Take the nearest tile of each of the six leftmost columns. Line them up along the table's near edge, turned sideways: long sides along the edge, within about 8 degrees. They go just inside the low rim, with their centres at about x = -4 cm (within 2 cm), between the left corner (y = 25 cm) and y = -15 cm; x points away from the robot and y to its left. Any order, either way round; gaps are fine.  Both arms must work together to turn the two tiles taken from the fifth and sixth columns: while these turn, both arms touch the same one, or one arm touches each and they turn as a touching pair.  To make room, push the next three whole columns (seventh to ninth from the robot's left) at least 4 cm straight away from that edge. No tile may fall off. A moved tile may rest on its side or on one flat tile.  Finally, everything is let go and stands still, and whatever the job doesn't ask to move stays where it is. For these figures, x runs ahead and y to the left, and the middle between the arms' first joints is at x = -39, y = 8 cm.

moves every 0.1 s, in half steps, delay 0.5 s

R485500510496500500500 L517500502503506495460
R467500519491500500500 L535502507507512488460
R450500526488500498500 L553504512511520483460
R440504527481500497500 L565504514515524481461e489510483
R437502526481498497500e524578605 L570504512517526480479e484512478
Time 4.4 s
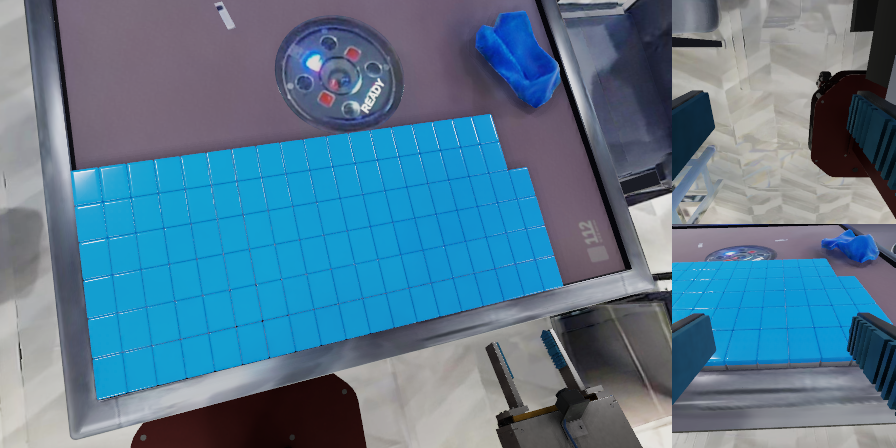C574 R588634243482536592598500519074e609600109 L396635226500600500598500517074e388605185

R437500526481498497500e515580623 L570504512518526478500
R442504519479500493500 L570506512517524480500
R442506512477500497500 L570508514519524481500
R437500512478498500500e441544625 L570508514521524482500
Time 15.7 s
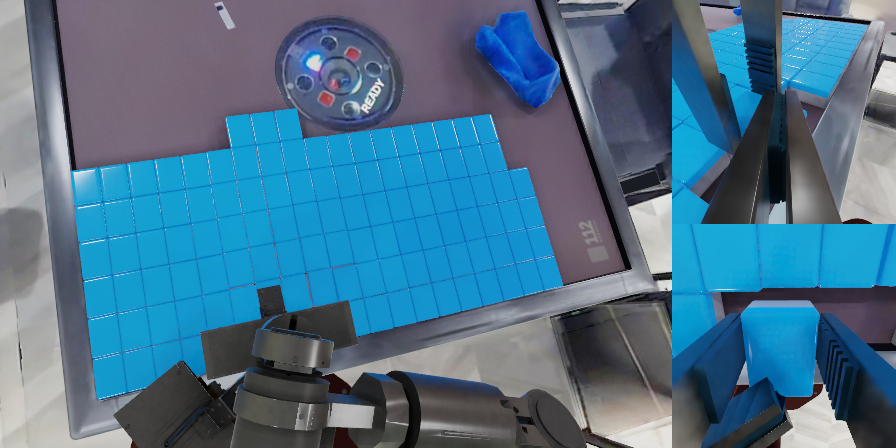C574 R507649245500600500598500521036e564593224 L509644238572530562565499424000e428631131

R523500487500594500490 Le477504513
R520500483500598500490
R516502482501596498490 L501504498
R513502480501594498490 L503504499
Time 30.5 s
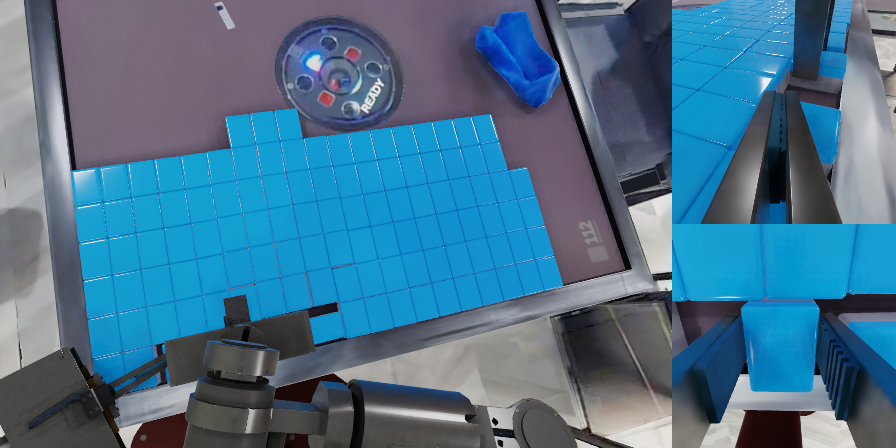C574 R497656242498600500598502522036e559589223 L476653237581533549552501414000e376617148

R503500495499604497490 L517504498
R503500495498606499490 L509482505
R505502496499606497490 L503462508
R504500497499596497490 L457474505
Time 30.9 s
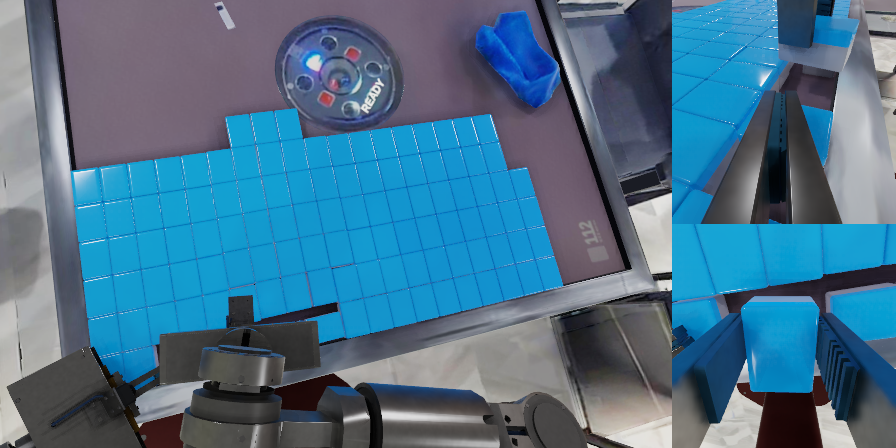C574 R497648241497600499600503509036e559586224 L480653237581533549552501414000e381621147

R504500497501584498490 L412494499
R504518497501550498490 L394504499
R504536500500518500490 L395504497
R502524501500506500490 L443500502
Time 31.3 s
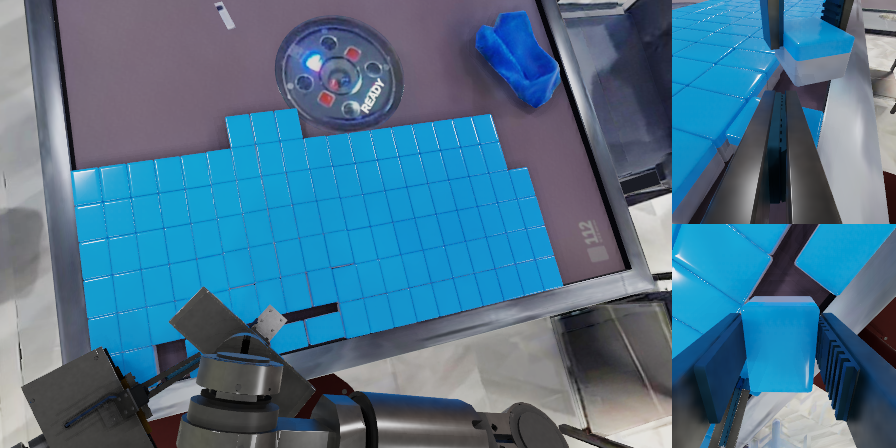C574 R498648240499600499568500426036e557589222 L484652236581535548551500414000e383622147

R500506500 L487498500
L500498500
hold
hold
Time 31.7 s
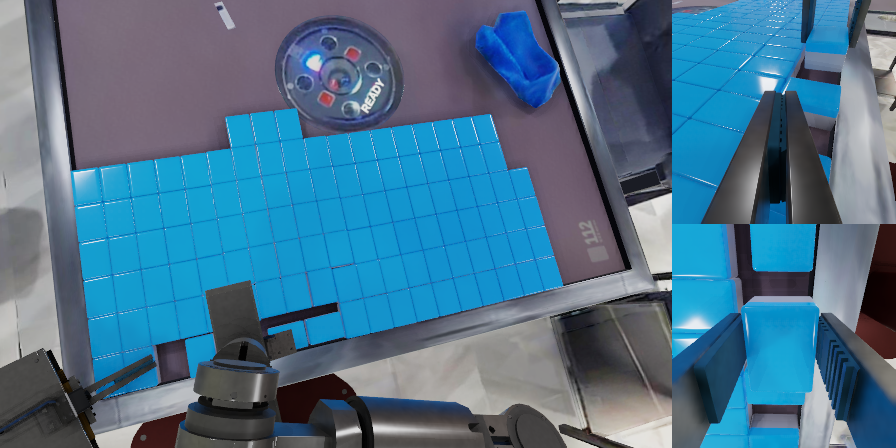C574 R499650239500600500525500403036e557590221 L470650236581534548551500414000e370613148

hold
R506508501 L501512498
R512518504 L502524496
R512520507 L502522492
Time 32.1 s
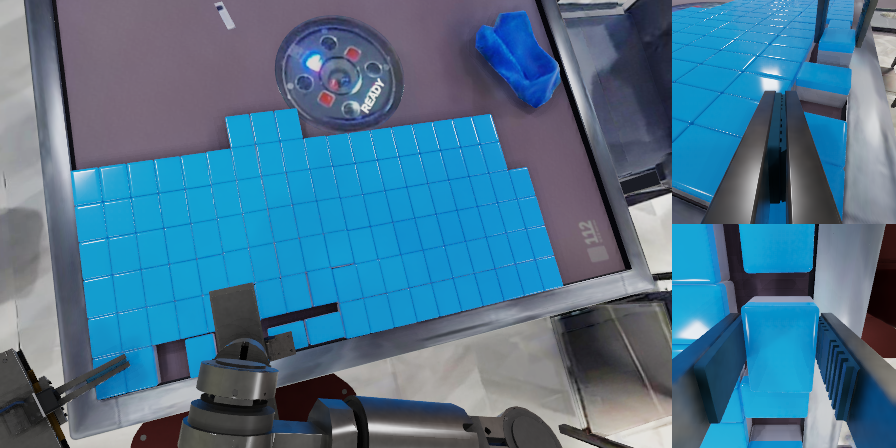C574 R499653239501600500522499403036e558592220 L462650236581535548551500414000e364608148

R510518503 L502520483
R506512501 L502510488
R504508502 L502504492
R502504501 L510504494
L518504496
R500492500500500500514 L522502498
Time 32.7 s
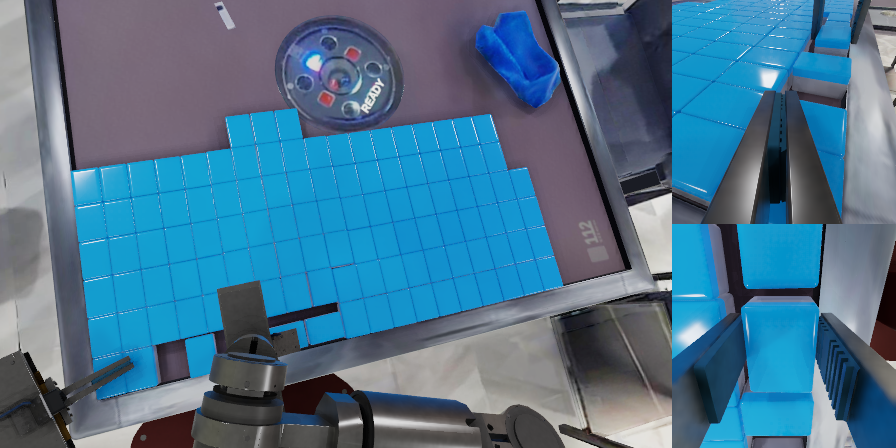C574 R501656240500600500522499403036e559593220 L462653235581534548551500414000e366609147

R501484498500500500505e505488512 L522504498
R501470498e503484515 L517504498
R500462500500500500495 L514504498
R518460505500500504500 L508484502
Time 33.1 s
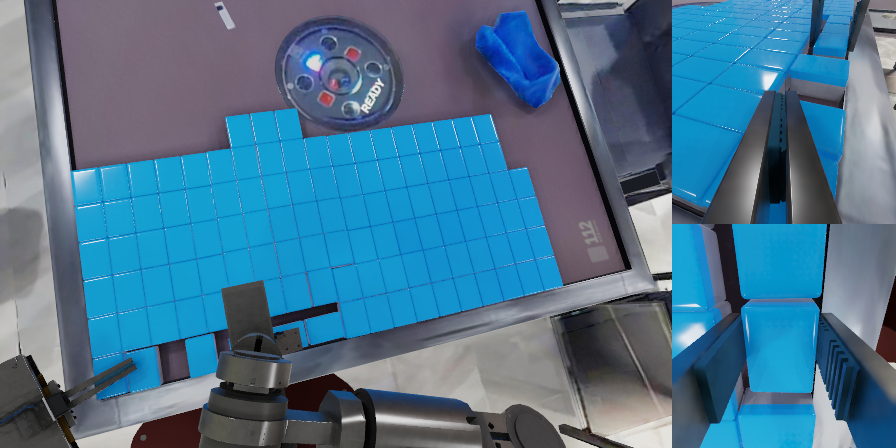C574 R502657240500600500522499403036e560594220 L464653235580533549552500415000e367610146

R538460509498500508500 L502464505
R550464513497502510500 L503474506485498503500
R555466515497502510500 L510486503469494508500
R560470515498500512500 L515486506454488514500
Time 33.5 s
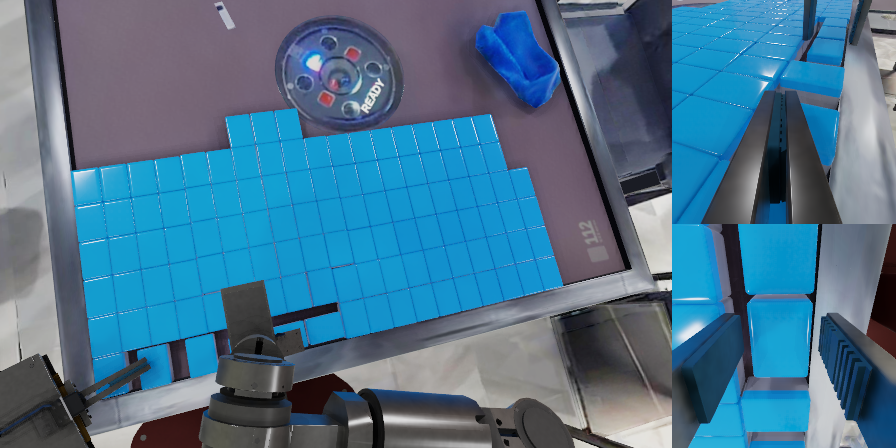C574 R502653240500600500523500403042e561592223 L468653235581533549552500415000e368611148

R562472515497502514500 L521484507443482518500
R568474517497502514500e563532497 L522488505443478522540
R572476518496500516500e559534490 L521486507447474524540
R578480516495500518500 L523490508453470525528
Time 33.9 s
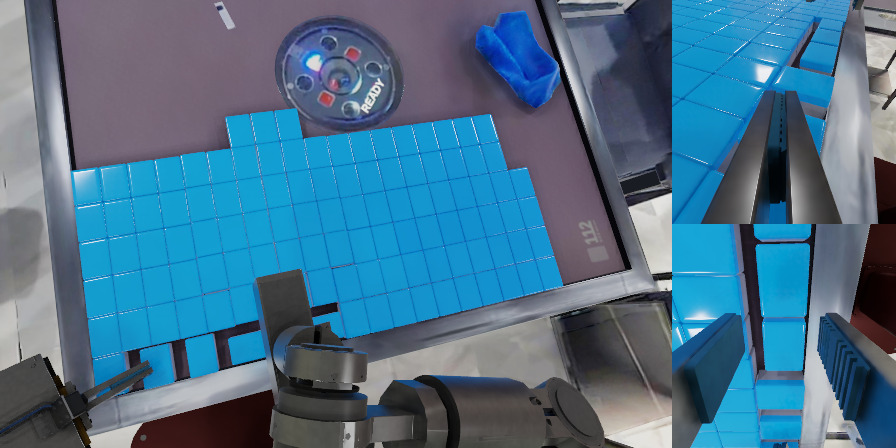C574 R508645242495600499523500403041e568593226 L469651234580538546552493415000e368611148

R582480520495502518500 L524490510457466525508
R568486517497502514500 L522500505461464527500
R549492510496502512500e539518486 L524500506466462530500
R527496505497502505500e512514490 L524504506470460532500e629478552
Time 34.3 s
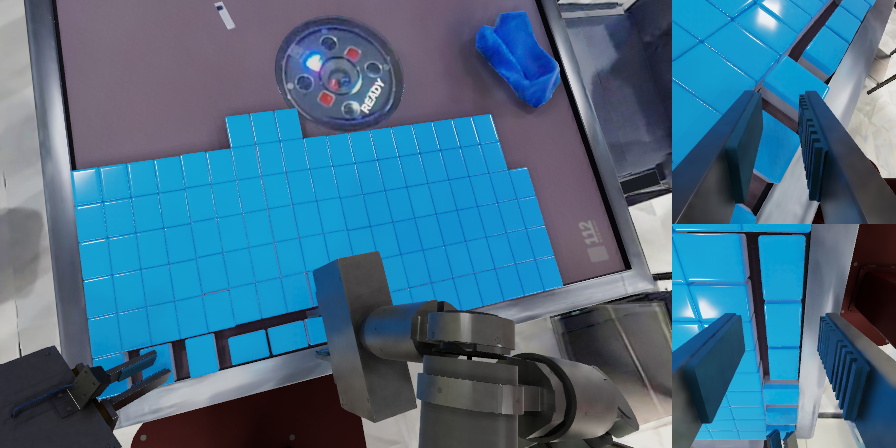C574 R521638245485599497523500403041e582598228 L472649234568565534565468431020e382618161

R506500501 L522510505474458532500e627476537
L520518504478454534500
L520522504481454535500
L520514504489464526500
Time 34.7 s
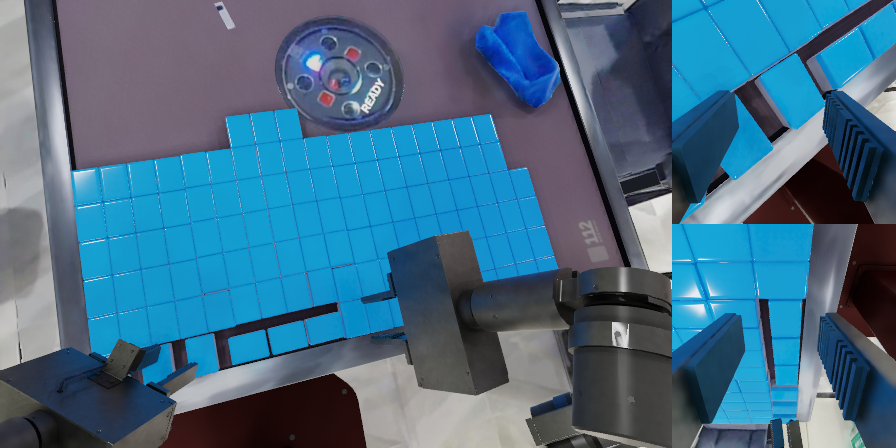C574 R539634249471596494522500402041e598602226 L477648236542588522589466469047e404613184

L514512503494476520500
L508504502497488510500
hold
hold
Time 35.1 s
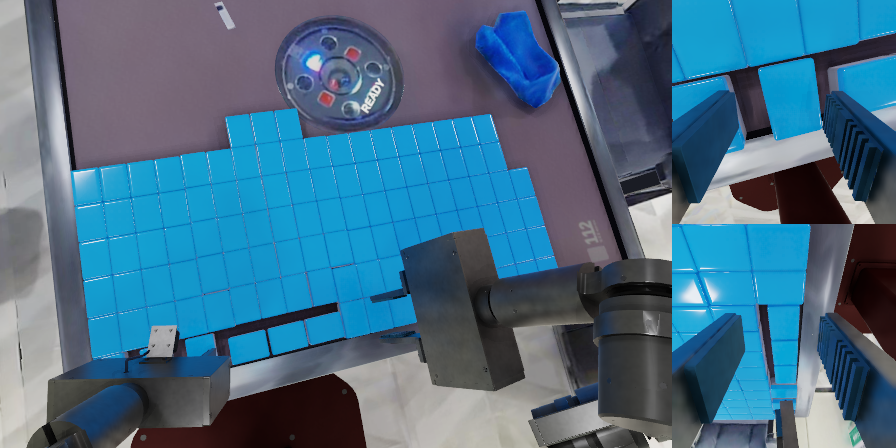C574 R541634249470595493521500402041e600604225 L482652237512599512599487507047e428607193

hold
hold
L501510498
L502520496
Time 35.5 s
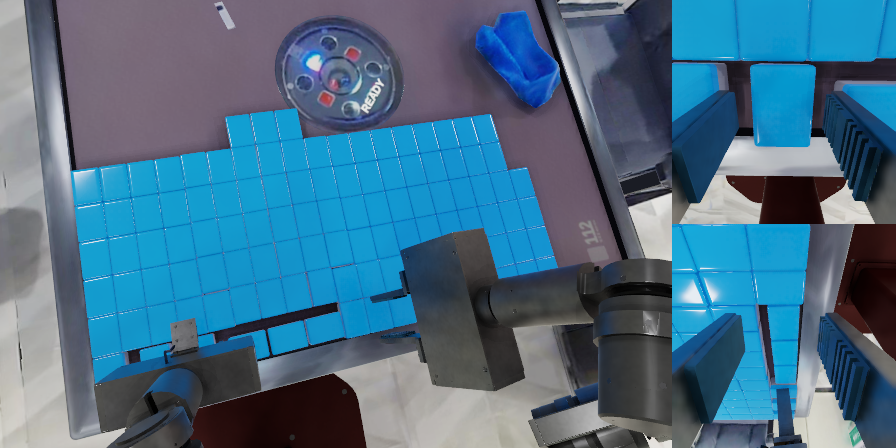C574 R541634249470595493521500402041e600604225 L484654237498600509597500523047e438601196

L501520498
L500518500
L500510500500500500492
L500504500500500500492
L500502500500500500460
L500502500500500500460
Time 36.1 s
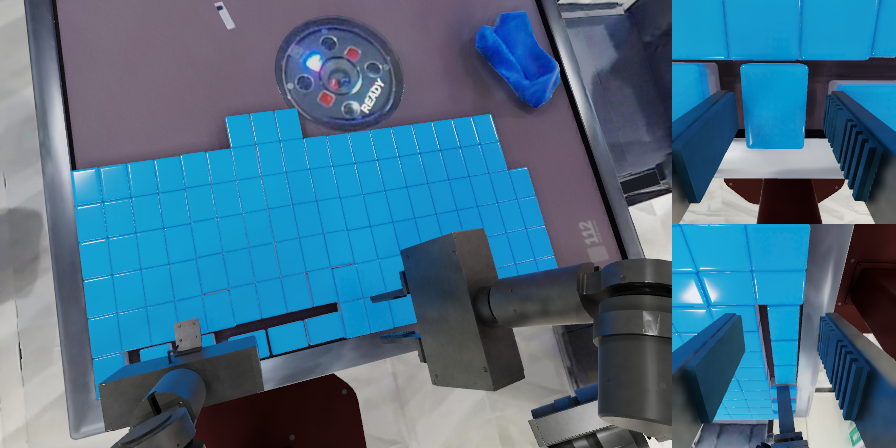C574 R541634249470595493521500402041e600604225 L485655237499600509597499522047e438601195

L500488500500500500465
L501474498500500500465
L500456496500500500465
L501444494
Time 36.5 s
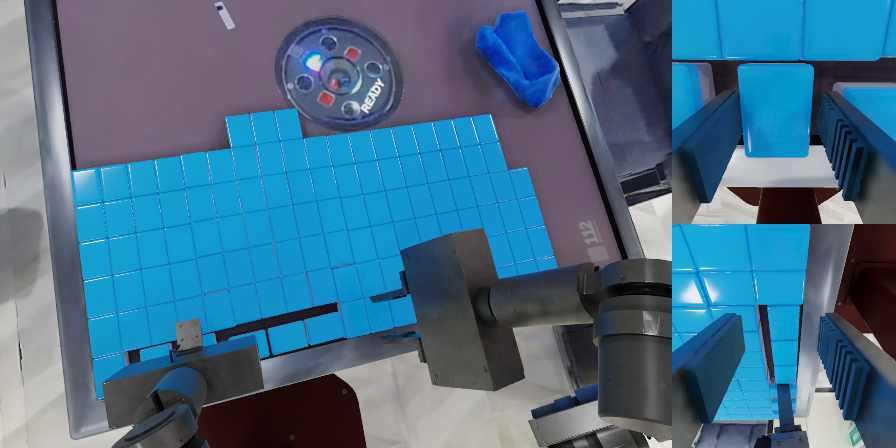C574 R541634249470595493521500402041e600604225 L485657237499600509597499522038e438602195

L502468496497540501490
L500492500496580503490
L498500499497596501490
L498500499496606498490
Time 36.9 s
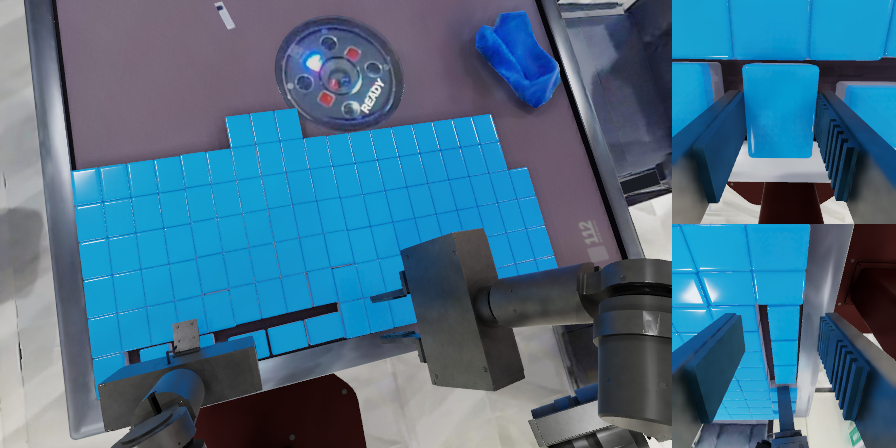C574 R541634249470595493521500402041e600604225 L484654237498600509597500523036e438601196

L498500499498606499490
L498500499501604498490e481496506
L497500501502596496490e487504500
L499498502502584496490
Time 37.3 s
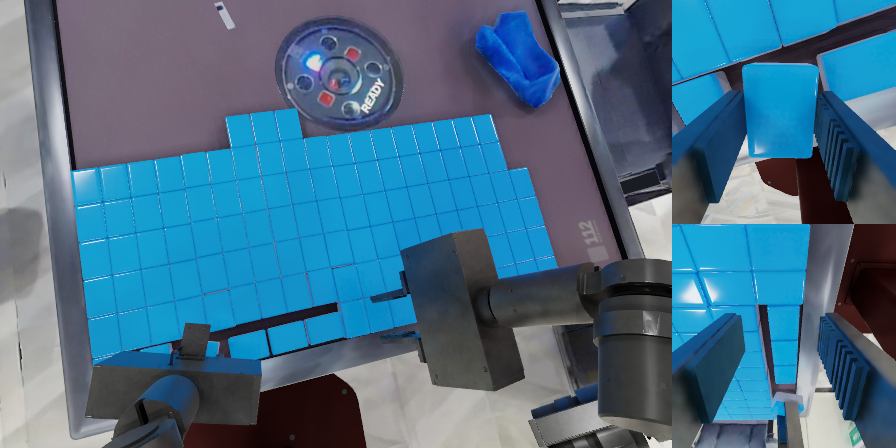C574 R541634249470595493521500402041e600604225 L485648236501600507598501481036e435596200

L500518500501550498490
L502536501501518498490
L502524501500506500490e513526484
L500506500e515518488
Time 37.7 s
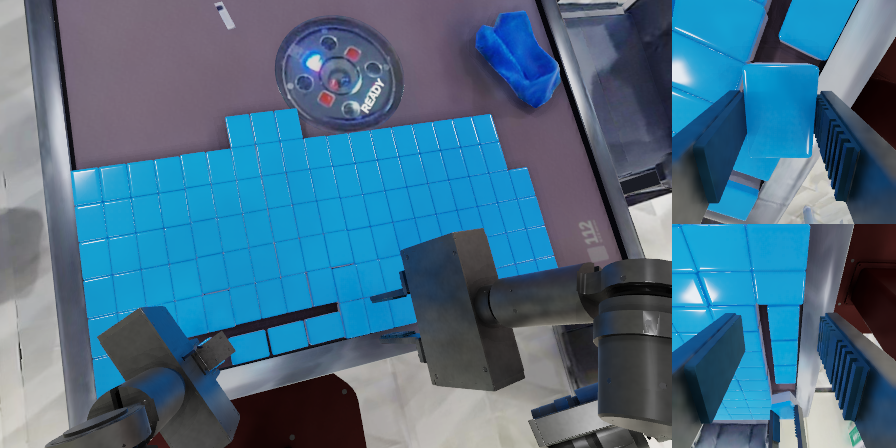C574 R541634249470595493521500402041e600604225 L485648236506600504560500420036e429593203

L501500498
hold
hold
hold
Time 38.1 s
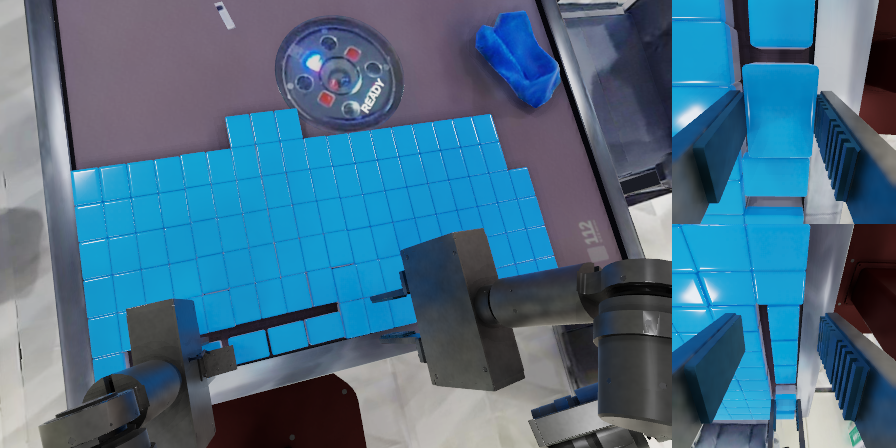C574 R541634249470595493521500402041e600604225 L485652236509600502523500403036e426594203

hold
L505510503
L509518505
L510520503
L511518501e520520483
L506512501e520520483
L504508500
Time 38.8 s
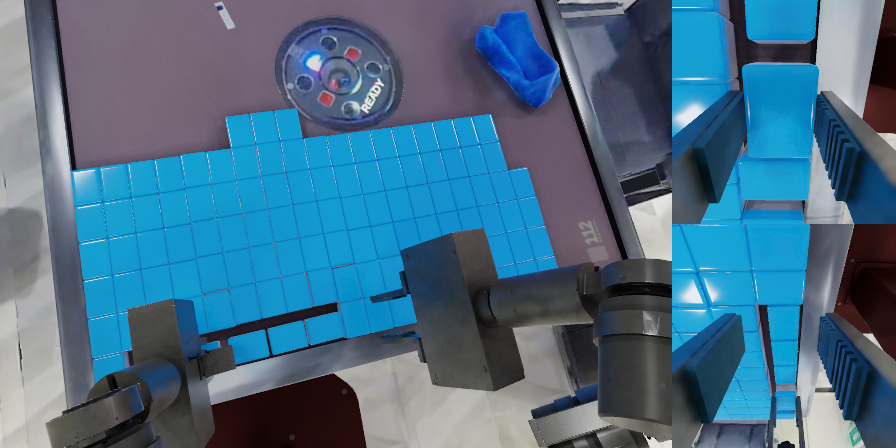C574 R541634249470595493521500402041e600604225 L485653236508600501523500403036e428596201

L503504499
hold
L500492500500500500514
L500482500500500500505e509502496
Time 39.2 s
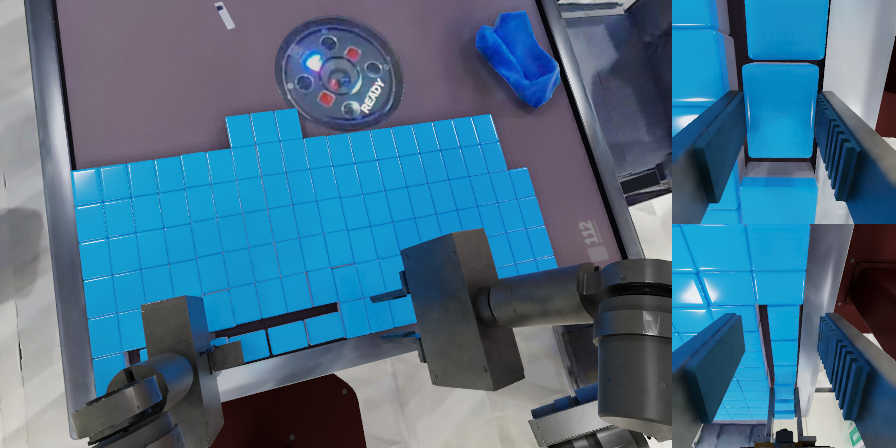C574 R541634249470595493521500402041e600604225 L487657237509600502522500403036e431598200

L500470500e510498498
L501462498500500500495
L483478498497456501500
L466498496494412503500
